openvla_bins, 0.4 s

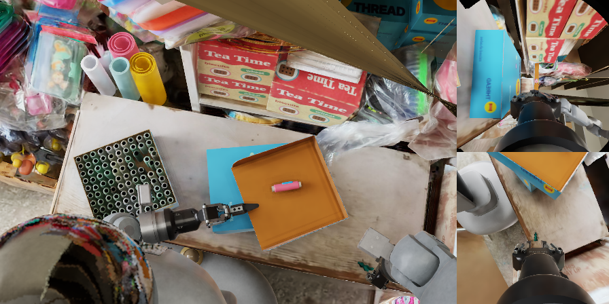R 320 255 1249, -1 23 97, 58 -79 19, 35. L 55 116 1208, 98 -20 6, 1 -23 -97, 2. Camera 1334, 0 -23 -97

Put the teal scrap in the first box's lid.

128 129 132 128 128 128 89 128 128 128 128 128 128 0
